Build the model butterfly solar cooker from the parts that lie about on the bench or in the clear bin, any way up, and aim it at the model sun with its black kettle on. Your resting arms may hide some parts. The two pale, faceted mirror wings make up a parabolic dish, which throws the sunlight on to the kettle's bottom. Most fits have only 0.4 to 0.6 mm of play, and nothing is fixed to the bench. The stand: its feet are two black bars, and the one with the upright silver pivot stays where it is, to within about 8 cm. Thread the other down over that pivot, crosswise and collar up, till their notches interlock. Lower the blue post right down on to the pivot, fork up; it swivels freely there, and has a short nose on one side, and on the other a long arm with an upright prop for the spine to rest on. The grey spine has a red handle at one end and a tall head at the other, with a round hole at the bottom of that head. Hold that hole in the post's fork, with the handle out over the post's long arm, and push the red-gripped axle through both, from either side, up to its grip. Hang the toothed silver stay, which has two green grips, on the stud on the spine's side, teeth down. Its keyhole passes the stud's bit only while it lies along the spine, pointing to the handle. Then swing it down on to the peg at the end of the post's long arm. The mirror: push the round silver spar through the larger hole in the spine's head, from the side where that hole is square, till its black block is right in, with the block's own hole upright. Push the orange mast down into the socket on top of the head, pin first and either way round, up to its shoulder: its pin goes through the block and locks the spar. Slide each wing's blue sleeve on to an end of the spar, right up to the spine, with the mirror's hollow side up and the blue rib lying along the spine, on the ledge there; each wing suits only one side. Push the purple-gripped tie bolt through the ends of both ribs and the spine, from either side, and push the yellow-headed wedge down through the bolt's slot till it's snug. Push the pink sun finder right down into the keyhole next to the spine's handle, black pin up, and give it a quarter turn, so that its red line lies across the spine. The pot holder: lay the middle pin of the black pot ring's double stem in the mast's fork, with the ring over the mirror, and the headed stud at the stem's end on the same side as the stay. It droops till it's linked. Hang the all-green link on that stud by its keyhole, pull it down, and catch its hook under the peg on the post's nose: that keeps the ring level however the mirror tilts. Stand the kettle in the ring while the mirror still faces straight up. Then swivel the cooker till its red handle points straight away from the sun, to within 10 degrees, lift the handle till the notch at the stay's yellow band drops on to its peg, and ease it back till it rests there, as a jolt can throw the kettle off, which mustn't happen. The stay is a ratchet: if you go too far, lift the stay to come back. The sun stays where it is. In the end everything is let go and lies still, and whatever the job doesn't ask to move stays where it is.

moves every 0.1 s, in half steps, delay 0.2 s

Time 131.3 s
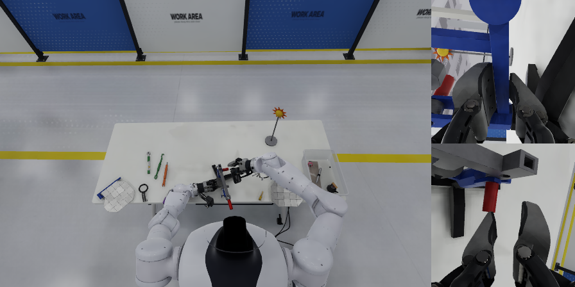C556 R513787401423559524471433569024e609737323 L506816390598499521504599487013e437763317

R498500499496508505500 L501500498500500500514
R499500497492514510500 L501500498500500500511
R499504491488518515500 L488500497500500500508
R499504491484524517500 L475502499
R498506488481526520505 L455500495497496501500
R499506487480526522505 L440494493496494500500
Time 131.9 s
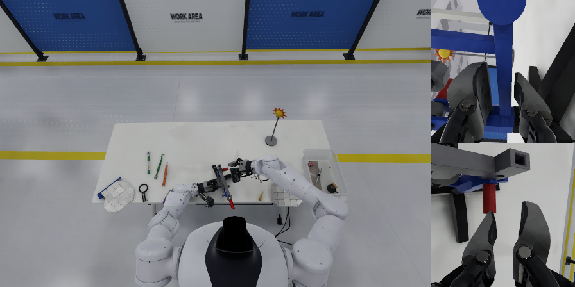C556 R513787401421554530484436575024e611740320 L506815390598498520504599488023e436763316

R500508489479526520500 L428484497490488498500
R498508488477526519500 L428474502484482496500
R498506488476524518500 L431462505481478494509
R500508489476524518500 L435458506477474493509
R500504494487514512500 L460472503486484497506
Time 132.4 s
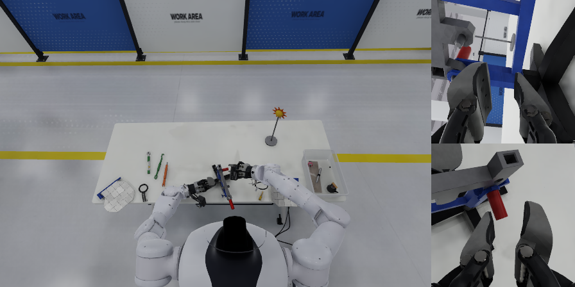C556 R512788399421547539515452586028e613746314 L492810390595498530508597479024e422765306

R499508491485514511500 L461474502484484496500
R500508494477520515500 L451464511476476495500
R500512489474522518500 L438460510474472494500
R499512491473522519500 L439462508474472494500
R497514490471520519500 L441468509474472494500
